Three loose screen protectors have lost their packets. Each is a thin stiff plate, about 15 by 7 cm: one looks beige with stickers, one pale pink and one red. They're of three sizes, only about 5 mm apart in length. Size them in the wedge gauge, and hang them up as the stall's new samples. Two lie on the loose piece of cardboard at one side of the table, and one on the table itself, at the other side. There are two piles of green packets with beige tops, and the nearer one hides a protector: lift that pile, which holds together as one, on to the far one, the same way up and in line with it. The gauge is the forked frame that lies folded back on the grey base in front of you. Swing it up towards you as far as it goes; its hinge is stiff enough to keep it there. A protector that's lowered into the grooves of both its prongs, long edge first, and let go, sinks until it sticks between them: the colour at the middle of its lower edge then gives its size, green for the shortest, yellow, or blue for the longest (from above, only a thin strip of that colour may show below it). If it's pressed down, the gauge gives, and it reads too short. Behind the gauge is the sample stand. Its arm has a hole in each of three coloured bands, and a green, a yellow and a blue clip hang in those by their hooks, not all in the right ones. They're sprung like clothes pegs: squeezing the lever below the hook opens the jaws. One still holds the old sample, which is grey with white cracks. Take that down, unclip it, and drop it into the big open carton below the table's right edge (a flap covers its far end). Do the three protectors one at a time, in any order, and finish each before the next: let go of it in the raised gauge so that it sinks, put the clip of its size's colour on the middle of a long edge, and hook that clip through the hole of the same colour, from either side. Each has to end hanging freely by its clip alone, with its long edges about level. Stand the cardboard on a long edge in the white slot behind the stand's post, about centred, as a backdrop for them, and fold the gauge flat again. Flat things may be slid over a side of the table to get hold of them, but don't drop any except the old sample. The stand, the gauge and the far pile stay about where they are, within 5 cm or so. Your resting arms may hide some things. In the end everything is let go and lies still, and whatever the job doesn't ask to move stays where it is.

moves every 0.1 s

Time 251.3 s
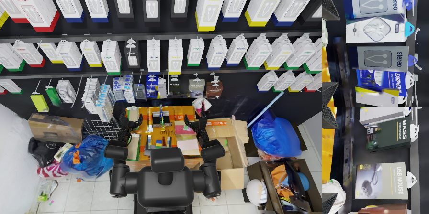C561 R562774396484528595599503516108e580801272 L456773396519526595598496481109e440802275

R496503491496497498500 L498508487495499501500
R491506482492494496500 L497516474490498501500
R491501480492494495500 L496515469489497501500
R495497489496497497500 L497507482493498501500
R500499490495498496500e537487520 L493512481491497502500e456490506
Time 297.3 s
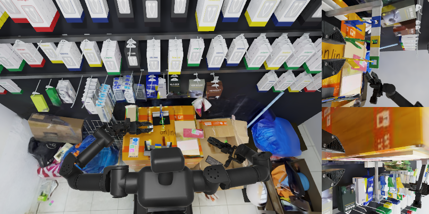C561 R593812356415503553499400503032e637739289 L488782367595526517518500402030e381753285

R494508501
R495508501501498500500
R497506501
R496507501502499501500
R496506501
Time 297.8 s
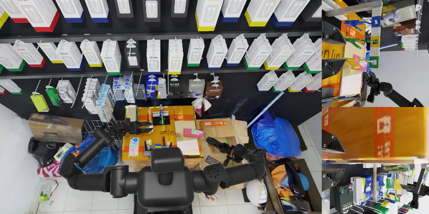C561 R591816357414500552500400500032e635742293 L488782367595526517518500402030e381753285

R497505500e499506500
hold
hold
hold
hold
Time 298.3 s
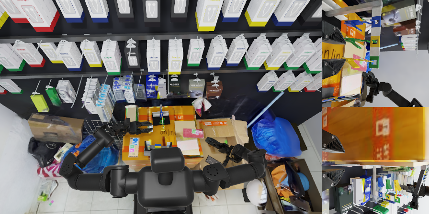C561 R591817357414500552500400500032e635743293 L488782367595526517518500402030e381753285

hold
R494497503
R489495506500499500500
R487494509
R488496509
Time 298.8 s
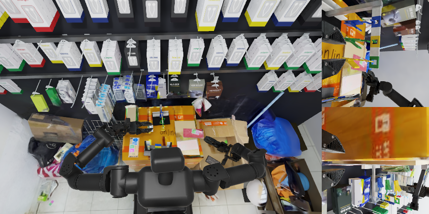C561 R588816359414501551500400501032e635742293 L488782367595526517518500402030e381753285

R489498506
R494498504
R495498504
R493498505
R491498505
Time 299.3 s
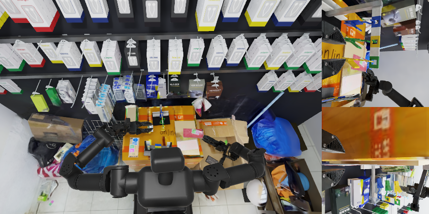C561 R585816361414501551500400501032e635743294 L488782367595526517518500402030e381753285

R492498505
R494498505
R496498503501500500469
R498498502501500500469
R499498501500500500478
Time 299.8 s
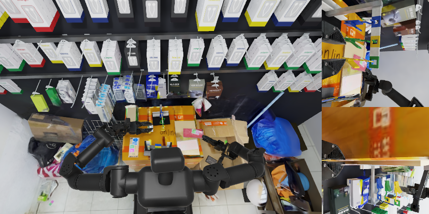C561 R583816362414500551500400500003e635743294 L488782367595526517518500402030e381753285

R499498501
hold
hold
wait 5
R500487498498500500500
R500474495495500500500
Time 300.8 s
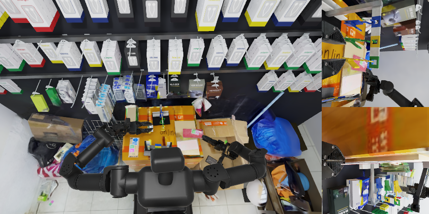C561 R582815361414502551499400503002e635741293 L488782367595526517518500402030e381753285

R498463492491501501500
R493458490488501502500
R489457489485500502500
R487460488484500501500
R486461487484501501500
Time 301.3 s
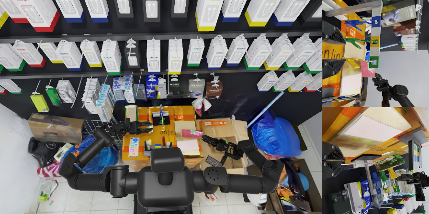C561 R577796354414516548500406533002e639730273 L488782367595526517518500402030e381753285

R486462486484501502500
R485464485484500502500
R485466484483500501500
R483470486482500501500
R481474487482500501500e496473485
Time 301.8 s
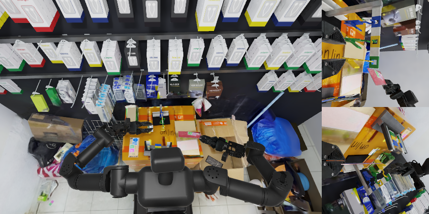C561 R568779348414528541503421561002e638721259 L488782367595526517518500402030e381753285

R478479489482500500500e496473491
R476484490482500500500
R473486492482500501500
R471488494482499501500
R469491496482499500500
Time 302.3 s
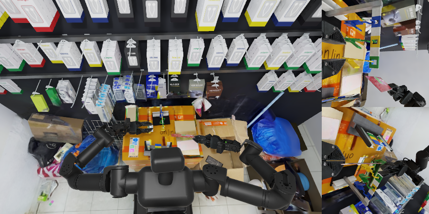C561 R555772345413539530505446584002e636712257 L488782367595526517518500402030e381753285

R468493497482500500500
R467494498482500501500
R466495498482499501500
R466495499482499501500
R466494499483499501500
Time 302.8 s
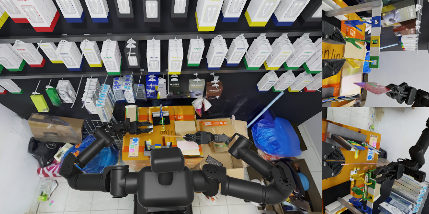C561 R541770345412545517506476597002e637712263 L488782367595526517518500402030e381753285

R466494499483499500500
R466493500483499500500
R465491500483498501500
R468492500485499501500
R480494502492499501500
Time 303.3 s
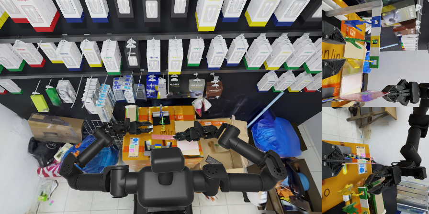C561 R523767345412547500505510599002e639724281 L488782367595526517518500402030e381753285

R484496503493500501500
R484498502491501500500
R483497501492500500500
R487497502494500501500
R492501502497500501500
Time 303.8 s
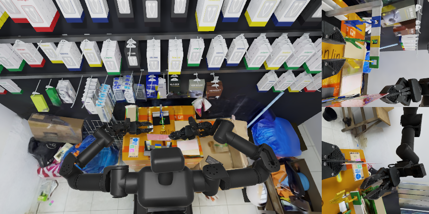C561 R516767345411545494505523597002e637730291 L488782367595526517518500402030e381753285

R497505501
R498507500499500500500
R498508499498500500500
R498509499
R498509499498501500500
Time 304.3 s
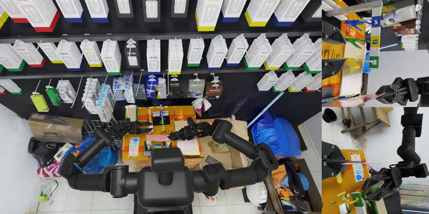C561 R515769345411545493504525597002e636732293 L488782367595526517518500402030e381753285

R499505499
R499502500
hold
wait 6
R500503499
R500506499
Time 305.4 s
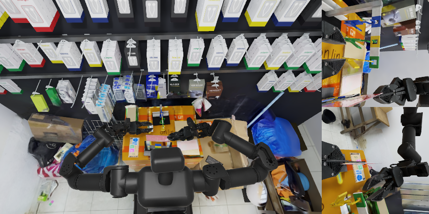C561 R515771345411544493505526596002e636732293 L488782367595526517518500402030e381753285

R501508498
R501505498
R500505498
R500506499
R500507498
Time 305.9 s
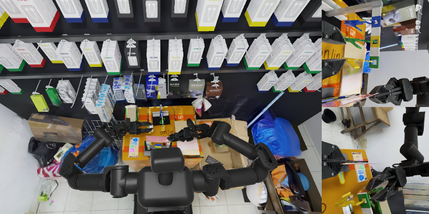C561 R515774344411544493505526596002e636733292 L488782367595526517518500402030e381753285

R500505498
R500506498
R500507498
R500507497
R501505498
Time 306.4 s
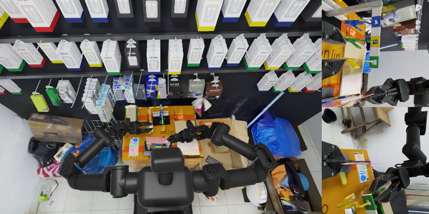C561 R515777343411544493505526596002e637733292 L488782367595526517518500402030e381753285

R501506498
R500507498
R500508497
R500505498
R500502499
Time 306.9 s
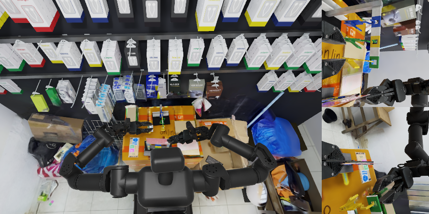C561 R515780342411544493505526596002e637734292 L488782367595526517518500402030e381753285

hold
hold
hold
R500500500500500499522
R500500500500500499522
R500498500501500500517
